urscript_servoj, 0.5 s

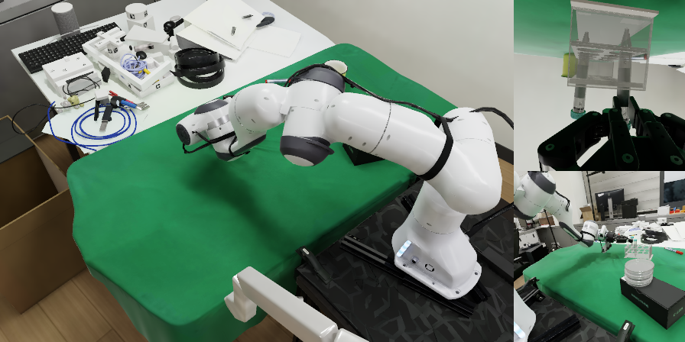R joints 39 76 -33 -69 -47 113 127, 737 -28 99, 24 -94 -23, 97 25 -4, 15. Camera -213 736 1053, 52 -43 -74, -63 -78 1
servoj([0.6782, 1.3272, -0.5831, -1.2031, -0.8150, 1.9693, 2.2176])
rq_move(211)

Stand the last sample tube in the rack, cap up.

servoj([0.6814, 1.3237, -0.5855, -1.2137, -0.8155, 1.9727, 2.2206])
rq_move(137)
